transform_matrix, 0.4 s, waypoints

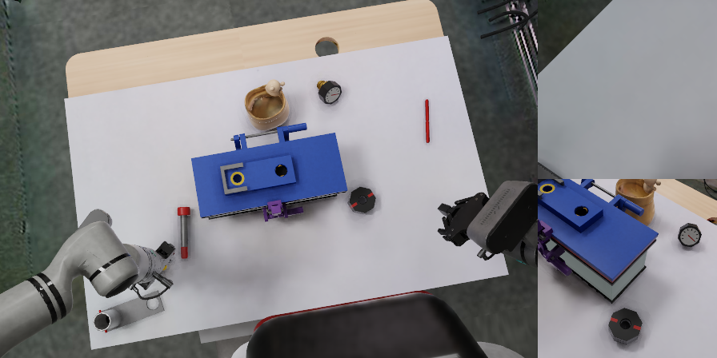R 201 -265 167, 41 28 -87, 65 -76 6, 0. L 199 230 21, 0 -1 -100, 71 -71 0, 27. Camera 155 35 984, 18 -3 -98, -17 -98 0
right matrix: 0.637 0.649 0.415 0.201 0.588 -0.758 0.282 -0.265 0.497 0.065 -0.865 0.167; gripper: 0.000
left matrix: 0.707 0.707 0.000 0.199 0.707 -0.707 -0.005 0.230 -0.003 0.004 -1.000 0.021; gripper: 0.027

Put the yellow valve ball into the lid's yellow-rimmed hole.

right matrix: 0.639 0.648 0.415 0.201 0.588 -0.759 0.280 -0.265 0.496 0.065 -0.866 0.166
left matrix: 0.707 0.707 0.000 0.198 0.707 -0.707 -0.005 0.230 -0.004 0.004 -1.000 0.013; gripper: 0.020
